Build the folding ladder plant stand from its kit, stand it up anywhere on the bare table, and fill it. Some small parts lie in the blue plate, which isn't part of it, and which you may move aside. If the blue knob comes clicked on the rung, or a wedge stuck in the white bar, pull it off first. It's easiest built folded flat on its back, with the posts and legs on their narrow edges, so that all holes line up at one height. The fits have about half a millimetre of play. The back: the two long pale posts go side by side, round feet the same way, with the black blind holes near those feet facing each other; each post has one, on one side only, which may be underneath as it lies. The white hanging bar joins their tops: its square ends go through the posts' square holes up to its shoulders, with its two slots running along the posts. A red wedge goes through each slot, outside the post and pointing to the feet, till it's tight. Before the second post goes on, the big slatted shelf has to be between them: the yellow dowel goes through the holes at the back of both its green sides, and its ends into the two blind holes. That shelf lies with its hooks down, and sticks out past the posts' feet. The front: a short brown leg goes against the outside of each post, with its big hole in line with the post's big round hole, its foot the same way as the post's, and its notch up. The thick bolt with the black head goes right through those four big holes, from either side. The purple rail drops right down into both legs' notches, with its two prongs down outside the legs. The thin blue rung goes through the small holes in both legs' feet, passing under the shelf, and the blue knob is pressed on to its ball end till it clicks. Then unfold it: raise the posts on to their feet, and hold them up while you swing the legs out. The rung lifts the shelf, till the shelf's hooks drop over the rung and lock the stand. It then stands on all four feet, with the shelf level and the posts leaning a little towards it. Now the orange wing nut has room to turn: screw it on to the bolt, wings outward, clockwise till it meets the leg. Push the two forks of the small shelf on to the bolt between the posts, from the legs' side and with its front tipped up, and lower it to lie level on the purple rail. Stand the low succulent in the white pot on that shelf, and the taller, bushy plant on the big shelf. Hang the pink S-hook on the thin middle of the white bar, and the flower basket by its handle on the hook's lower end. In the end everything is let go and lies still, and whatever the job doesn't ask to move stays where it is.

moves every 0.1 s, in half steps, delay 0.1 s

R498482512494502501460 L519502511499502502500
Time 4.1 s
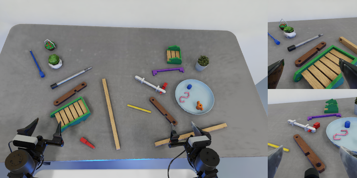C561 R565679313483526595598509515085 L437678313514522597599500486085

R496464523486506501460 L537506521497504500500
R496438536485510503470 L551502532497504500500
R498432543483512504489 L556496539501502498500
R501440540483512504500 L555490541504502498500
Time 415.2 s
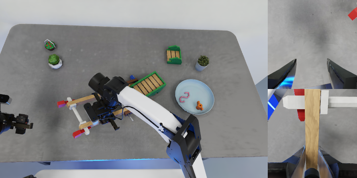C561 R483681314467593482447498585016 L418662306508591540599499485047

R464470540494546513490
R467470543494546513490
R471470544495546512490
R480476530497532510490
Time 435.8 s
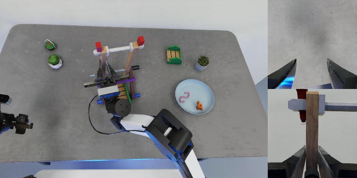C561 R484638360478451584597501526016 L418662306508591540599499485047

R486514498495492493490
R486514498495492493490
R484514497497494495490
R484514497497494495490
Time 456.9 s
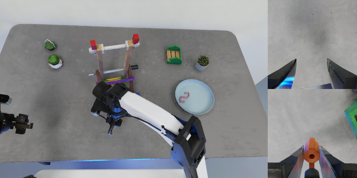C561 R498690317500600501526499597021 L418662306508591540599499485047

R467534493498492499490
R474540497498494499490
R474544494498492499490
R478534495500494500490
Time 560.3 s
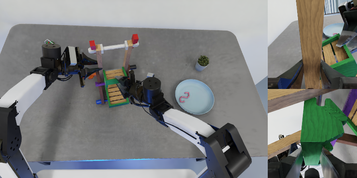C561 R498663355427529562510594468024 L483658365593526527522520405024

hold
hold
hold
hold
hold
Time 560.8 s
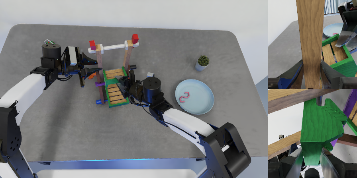C561 R498663355427528562510594469024 L483658365593526527522520405024

hold
hold
R496502507
R496504515
R496504515
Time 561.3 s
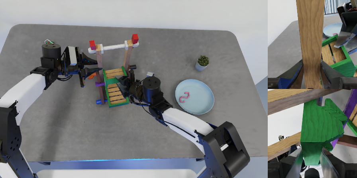C561 R498663356427528562510595469024 L483658365593526527522520405024

R497504513
R496504515
R496504515
R496502507
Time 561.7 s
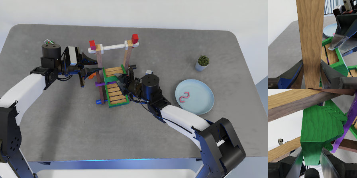C561 R497664359427528562510595469024 L483658365593526527522520405024

R496504507
R497504510
R496506515
R494506513
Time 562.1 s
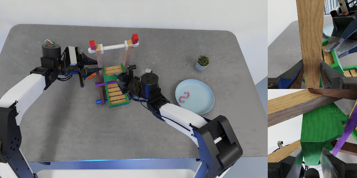C561 R496665361427528562510595469024 L483658365593526527522520405024

R496504507
hold
hold
hold
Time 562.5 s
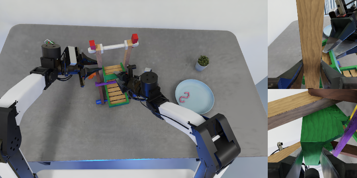C561 R496665362427528562510595469024 L483658365593526527523519405024

R500504500504502501490
R501506496510502503490
R501506496516502506490
R501506493517502504490
R502506494517502504490
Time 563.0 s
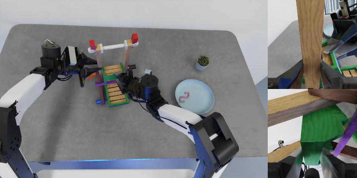C561 R496666361426522564508597476024 L483658365593526528523519405024

R501506496517500504490
R501506496517500504490
R501506496517500504490
R501506496516502506490 L501500498498502499530
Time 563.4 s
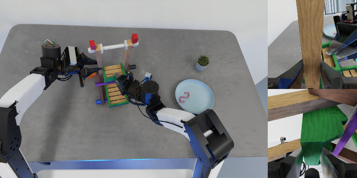C561 R496667361426513566506599487024 L483658365593526527523520405024

R501506496516500506490 L501500498498502499530
R501506496515500504490 L500500503500500500525
R501506496513500503490 L489498517505492504506
R501504496509502502517 L486498520505490504500
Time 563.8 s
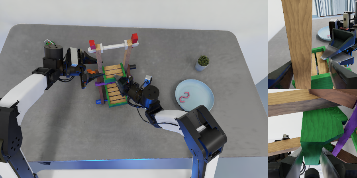C561 R496668360426504567503600497024 L485659362594525522518516403052

R500502497504502501517 L485498521505490504500
R500500497500500500515 L485498521505490504500
R501506498 L485498521506490502500
R501508498 L485498521506490502500
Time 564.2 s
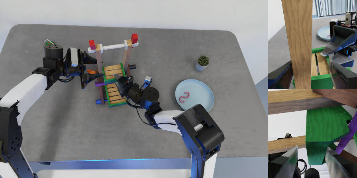C561 R496668360426500567501600501039 L485659362594525522518516403053

R504508498 L485496521506490502500
R504508498 L485498518505490504500
R504510498 L467490514505490504500
R503508497 L451484509505490504500
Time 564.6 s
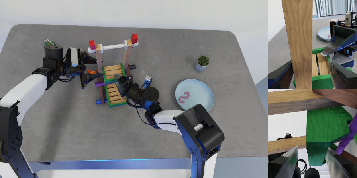C561 R496668360426500567501600501040 L485659362594525522518517403053

R517504486 L438476506505490504500
R530500473 L438476503505492504500
R540492465 L432494516502484504532
R539486462 L424510528501474506532
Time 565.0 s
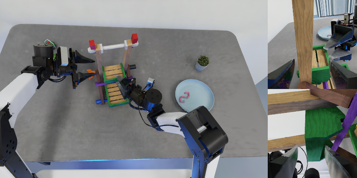C561 R500668357426502567502600500040 L477655361594525523520516403059

R538490467498498496482 L423530540498466506519
R539494472497498495482 L423538548496460507500
R534500479497498495489 L432534550496462507500
R536512488493494486500 L429534553496462507500
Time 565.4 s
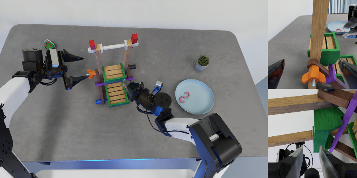C561 R507665352426502567503600500023 L466661364590527535533512406084

R542518496491490477500 L425538552495460506500
R543522499489488475500 L426536551496462507500
R543526499489488473500 L426534551496460507500
R545528496488486471500 L422536552496460507500
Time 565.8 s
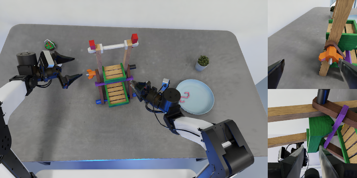C561 R515667353424514563515599497022 L457668370582531548548508413084

R544526498489488473500 L423536548495460506500
R545526496488486471500 L421534548496460505500
R548528496486486470500 L419534550498460506500
R544524495488486474500 L422532547496462507500
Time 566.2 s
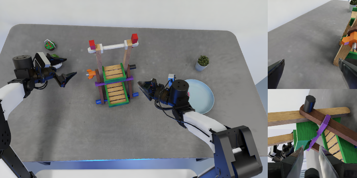C561 R523670354423530556532595493022 L447676376573534560562504422084

R546526494488488474500 L420532545496460507500
R548524493488486471500 L418532548496458507500
R545524493488488474500 L419528547496460507500
R548526493488486471500 L415524546495458506500
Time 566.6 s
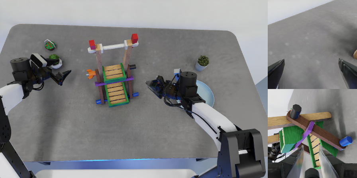C561 R532673356426545550547588490022 L437683381561540569575501434084

R553530492484484469500 L409518549498456506500
R546526492488486474500 L416514544499460507500
R547530490485488474500 L418522541499462507500
R550530493486486470500 L418530541498462506500
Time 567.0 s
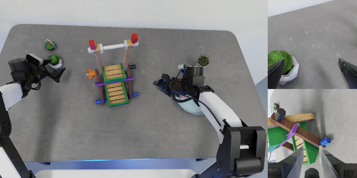C561 R540676357431560541561578490022 L428689387547544576586498448084

R546524492488488474500 L425528536498466506500
R555528491486488470500 L433520530501470506500
R562530494483486465500 L439514530502474507500
R572532495481484461500 L448506524504478508500
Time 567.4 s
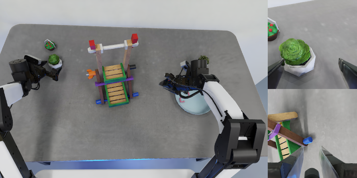C561 R549679359440573532575566491022 L421696391537548579591497459084

R576532490479482459500 L457496517505482507500
R577532489481482461500 L466488513506486505500
R574530489481482461500 L467488511506488505500
R576530490479482459500 L467490511506488505500
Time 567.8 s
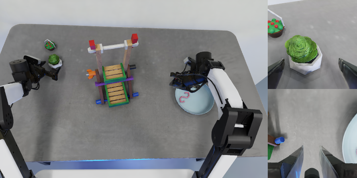C561 R563684361457588520589545494022 L419698392534549580593497462084

R576528490479482459500 L467490511506488505500
R573528488480484462500 L467490511505488507500
R564524489481486466500 L468490510505488507500
R549518489485490474500 L468492510505488507500
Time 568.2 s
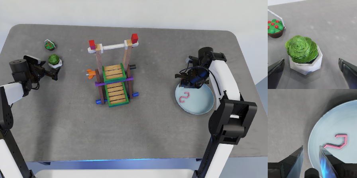C561 R576689362478597509597522501022 L419698392534549580593497463084

R540514487487492478500 L468490510505488507500
R534510487489494483500 L468490510506488505500
R530510489487494484500 L468490510505488507500
R526510488489496488500 L468490510505488507500
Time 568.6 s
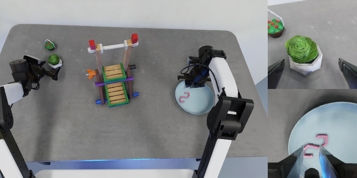C561 R583691363490599504599509506022 L419698392534549580593497463084

R520510485491496489500 L468490510505488507500
R513506487491498492500 L468490510505488507500
R513504487491498492500 L468490510505488507500
R513506487491498492500 L468490510503488505500
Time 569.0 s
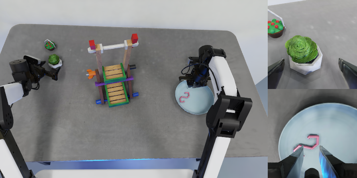C561 R586692363496600502600504508022 L419698392534549580593497463084

R516508487491498492500 L468490510503488505500
R513508487492498494500 L467490511506488505500
R509504486493500496500 L468488513506488505500
R504502485494500498500 L468488513506488505500
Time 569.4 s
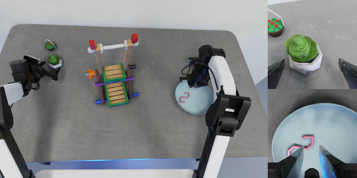C561 R588693363500600501599500510022 L419698392534549580593497463084

R502502486493500499500 L468490510505488507500
R502504486493502499500 L468490510505488507500
R500502487493502499500 L468490510505488507500
R502504486493502499500 L468490510505488507500
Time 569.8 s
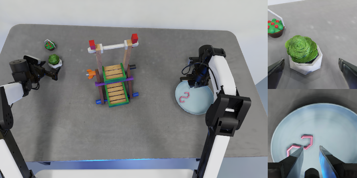C561 R589693363500600500599500511022 L419698392534549580593497463084

R502502486494502498500 L467490511505488507500
R500502484 L468490510505488507500
R499502486 L474490509505492504500
R499500489 L479490509505492504500
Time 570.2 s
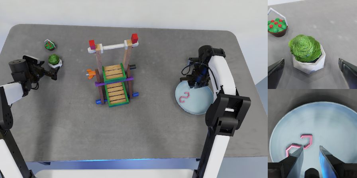C561 R589694363501600499599500511022 L417698392532549581593498464084

R499498489 L479490509505492504500
R499498489 L481492507505492504500
R499498489 L481492507505494504500
R501498490 L481492507505494504500
R501498490 L481492507503494503500
R501498490 L481492507503494503500
R501498490 L482494506503494503500
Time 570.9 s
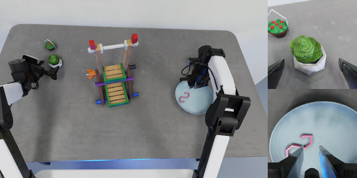C561 R589694363501600499599499511022 L417697393532549581594498465084

R499498492 L482494506503494503500
R499498492 L482494506503494503500
R501498490 L482494506503494503500
R501500490 L482494506503494503500
R499500492 L482494506503494503500
R499498492 L485494506503494503500
R499498492 L489496504
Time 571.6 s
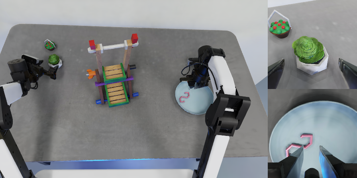C561 R589694363501600499599499510022 L416697393530548582594499466084

R499498492 L495498503
R499498492 L496498502
R499498492 L496500502
R501498493 L496500502
R499498494 L496498502
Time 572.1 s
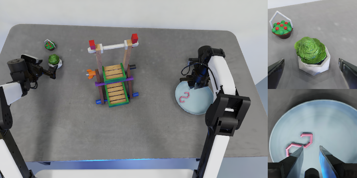C561 R589694362501600498599499510022 L415697393530548583594500466084

L496500502
L496500502
L496500502
L496500502
L496498502
hold
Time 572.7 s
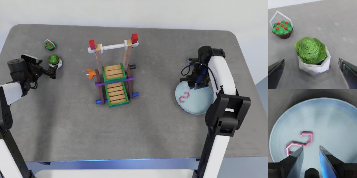C561 R589694362501600498600499510022 L415697394529548583594500467084

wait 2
R500516500 L503506505502492501500
R500532497500502500500 L509514511500484500500
R500542500 L517524514500480500500
R500542503503504500500 L518528515498478499500
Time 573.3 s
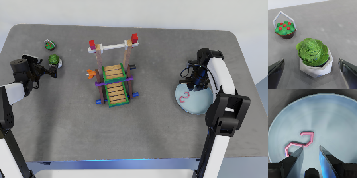C561 R588698360501600496600500509022 L416698395524548585596501473084

R501534506 L513526522501482498500
R501530506 L511524527501488498500
R501524508 L507518526
R501524506 L505510525
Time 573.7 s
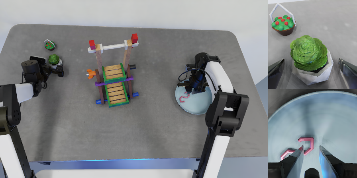C561 R588703360501600497600499508022 L418703399516548586598500482084

R500518503 L503506515500500500495
R500514500 L503504505500500500495
R500508503 L504504498
R500508503 L503504497
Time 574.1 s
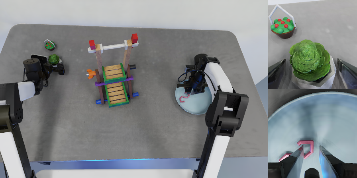C561 R589705360501600498600499508022 L418703402515547587598500483079

R500508503 L503504497
R500508503 L503504497
R500508503 L504504498497500500460
R500508503 L504504498497500500460
R499506502 L501504498497500500460
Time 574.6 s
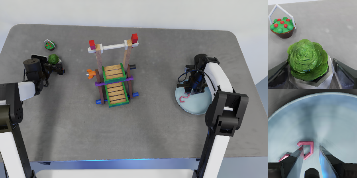C561 R589706361501600498600499508022 L419703402515547587598500483065

L501504498497500500460
L501504498497500500460
L501504498497500500460
L501488498
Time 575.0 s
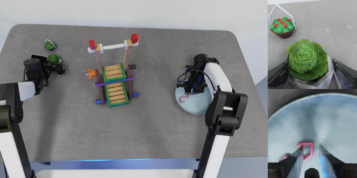C561 R588706361501600498600499508022 L419703402515547587598500483064

L503472497
L501456498
L502442501
L502456504
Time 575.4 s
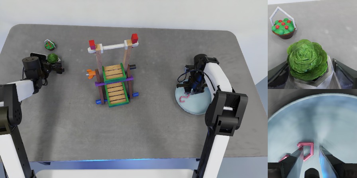C561 R588706361501600498600499508022 L418700401515549586599500483064

R501500498500500500493 L502476504
R501500498500500500493 L502492501
L502492501
R504500498 L503490503
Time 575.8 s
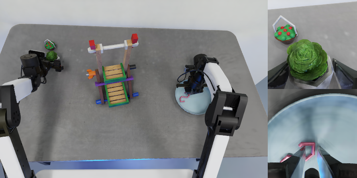C561 R588706361500600498600500508016 L418697401515549586599500483064

R506500499 L503490503
R503500500 L502490501
R503500500500500500484 L502490501
R503500500500500500484 L502490504
R503500500498500499495 L502490504
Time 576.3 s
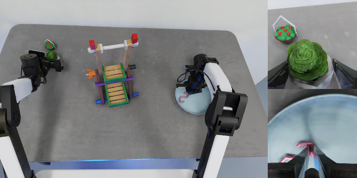C561 R588706361500600498600500508005 L418697401515549586599500483064

L503490503
L502490501
L500490503
R504486498 L502490504
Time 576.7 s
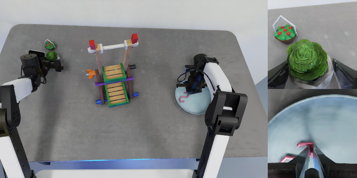C561 R588706361501600498600500508004 L418697401515549586599500483064

R501476498 L500490503
R498472499 L503490503
R498472499 L503490503
R498474499 L503490503
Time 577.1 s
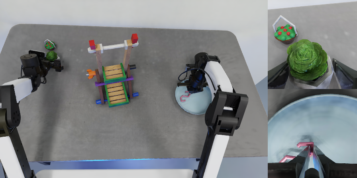C561 R589703361501600497600499508004 L418697401515549586599500483064

R498474499 L502490504
R497474500 L500490503
R497472500 L500490503
R497472500 L502490501
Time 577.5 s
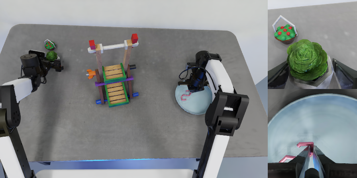C561 R589701361501600496600499508004 L418697401515549586599500483064

R498478499 L500490503
R497486500 L500490503
R499490502 L502492501
R499490502 L502492501
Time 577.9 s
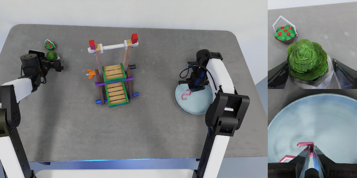C561 R589699361501600496600499507004 L418696401515549586599500483064

R499490502 L500492503
R498490499 L500492503
R498492499 L500490503
R499492502 L500492503
R499490502 L500492503
R499490502 L502492501
R499492502 L502492501
R499492502 L500492503
R499492502 L500490503
R497492500 L500492503
R497492500 L498470496504498501490
R498492499 L496448489506494499490
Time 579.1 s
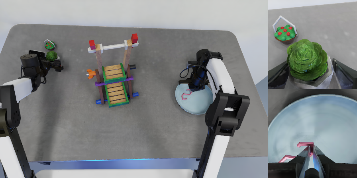C561 R589698361501600496600499507004 L418696401515549586599500483064

R498492499 L491416479506490499490
R500494500 L489398473504486498490
R497494500 L488390461501484498490
R497494500 L492392454500482497490
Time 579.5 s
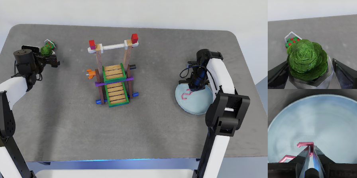C561 R589698361501600497600499507004 L417680397509546588599500490064

R497494500 L495398444500482497490
R497494500 L497402438501484496490
R497494500 L500406432499484494490
R497494500 L501408428499484494490
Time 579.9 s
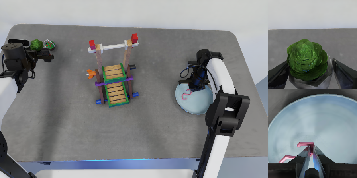C561 R589698361501600497600499507004 L416660387500545589600498500064

R499496502 L508414418499484494490
L509420414499484494490
L515428408498484493490
L517434405498484493490
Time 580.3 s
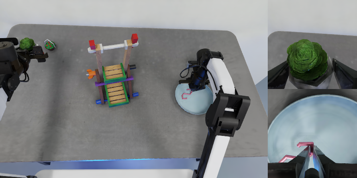C561 R589697361501600497600499507004 L417643372493544589599495510064

L519450412495488493490
L519464422495490493490
L518472429495492493490
L512478455498494496490
